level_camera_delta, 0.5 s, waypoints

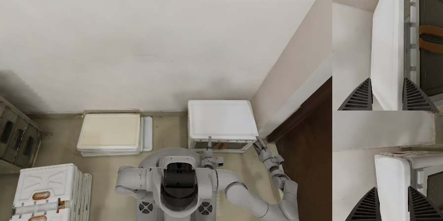R 634 1349 540, -11 36 93, -5 93 -37, 64. L 294 1350 540, 19 38 91, 2 92 -39, 67. Camera 1725, -1 86 51, 100 2 0

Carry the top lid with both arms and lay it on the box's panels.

R503504498499500500501 L496501500500499501501
